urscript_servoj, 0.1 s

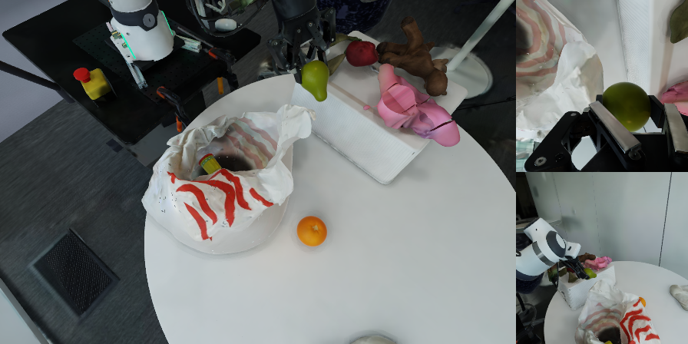R joints -23 1 24 -148 -61 178 84, 531 83 254, 50 -1 -87, 33 93 18, 59. Camera 723 -310 614, -30 34 -89, 75 66 0
servoj([-0.4000, 0.0096, 0.4235, -2.5751, -1.0623, 3.1043, 1.4625])
rq_move(85)

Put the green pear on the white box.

servoj([-0.3498, 0.0481, 0.4608, -2.5076, -1.0849, 3.0439, 1.6404])
rq_move(203)
